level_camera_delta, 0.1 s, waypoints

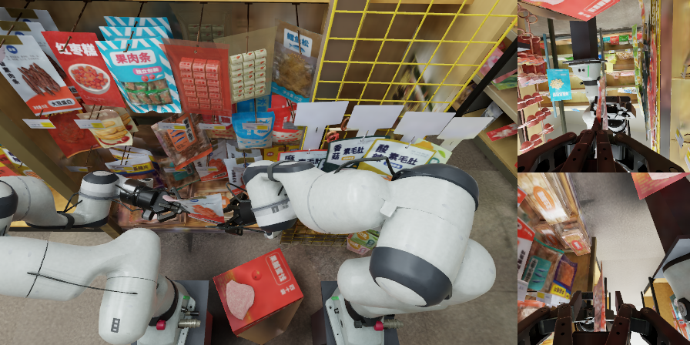R -109 971 400, -74 67 8, -11 0 -99, 50. L -229 969 426, 95 1 -31, 31 -6 95, 1. Camera 1682, 1 86 51, 100 -1 0

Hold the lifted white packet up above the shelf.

R501500500500501500499 L504494506494496501499
